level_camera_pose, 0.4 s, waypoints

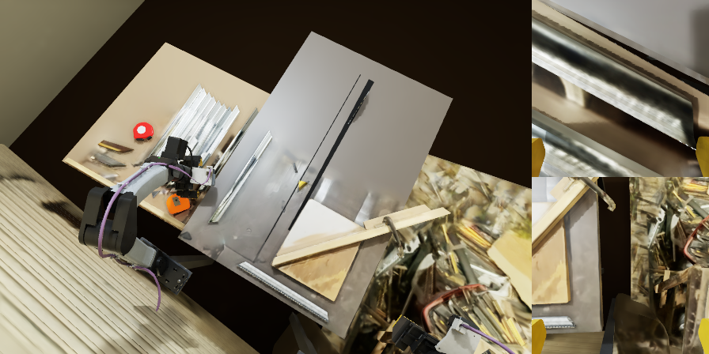R 352 716 -176, 24 90 37, 85 -1 -53, 93. L -242 1026 257, 28 96 9, -7 11 -99, 92. Camera 1017, 0 97 25, 100 0 0
R588679206524590537585499447093 L440757314528596509493511401092

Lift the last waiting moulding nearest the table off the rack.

R588679206524590537585499448093 L440756321528595512494514401093
